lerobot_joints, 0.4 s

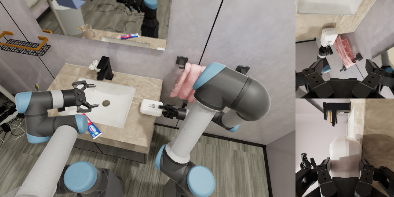R joints -214 -58 128 -70 -23 -90, 417 -95 38, 18 98 0, 1 0 -100, 55. L joints -173 -116 144 -156 -140 -103, 341 235 282, 49 -72 -50, 85 25 47, 85. Camera -104 -26 945, 55 1 -83, 4 -100 1
{"right_j1.pos": -213.6, "right_j2.pos": -58.2, "right_j3.pos": 128.1, "right_j4.pos": -69.5, "right_j5.pos": -23.4, "right_j6.pos": -90.5, "right_grip.pos": 65, "left_j1.pos": -172.8, "left_j2.pos": -116.0, "left_j3.pos": 143.7, "left_j4.pos": -156.2, "left_j5.pos": -140.4, "left_j6.pos": -103.3, "left_grip.pos": 100}

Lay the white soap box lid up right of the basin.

{"right_j1.pos": -213.6, "right_j2.pos": -57.7, "right_j3.pos": 128.1, "right_j4.pos": -70.0, "right_j5.pos": -23.4, "right_j6.pos": -90.5, "right_grip.pos": 94, "left_j1.pos": -172.8, "left_j2.pos": -116.0, "left_j3.pos": 143.7, "left_j4.pos": -156.2, "left_j5.pos": -140.4, "left_j6.pos": -103.3, "left_grip.pos": 100}
